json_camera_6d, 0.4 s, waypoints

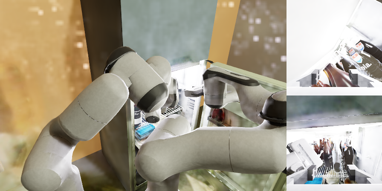R 267 -37 1057, -61 -10 79, 79 -22 58, 59. L 55 -52 1159, 3 -62 79, 69 58 43, 59. Camera 745, 0 -88 -47
{"right": {"position": [0.267, -0.037, 1.057], "rotation": [-0.118, -0.970, -0.215, 0.786, -0.223, 0.576], "gripper": 0.059}, "left": {"position": [0.055, -0.052, 1.159], "rotation": [0.720, -0.532, -0.445, 0.693, 0.578, 0.431], "gripper": 0.059}}

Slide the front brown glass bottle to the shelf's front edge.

{"right": {"position": [0.266, -0.037, 1.057], "rotation": [-0.119, -0.969, -0.215, 0.786, -0.224, 0.576], "gripper": 0.059}, "left": {"position": [0.031, -0.114, 1.222], "rotation": [0.651, -0.584, -0.485, 0.756, 0.438, 0.487], "gripper": 0.058}}
